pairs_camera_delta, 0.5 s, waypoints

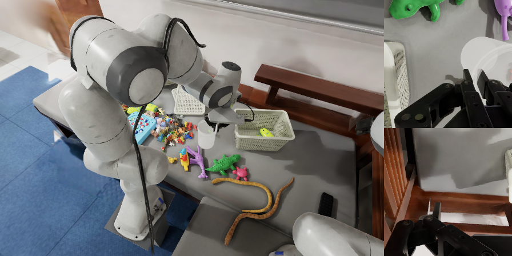R 553 27 602, 19 23 95, -92 -29 26, 88. L 115 6 949, -6 65 76, -100 -8 -1, 14. Camera 859, 0 -63 -77

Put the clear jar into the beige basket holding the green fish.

L: position x=+1 y=-9 z=-10 rotation rx=+1.0 ry=+1.0 rz=-0.8 grip=-14
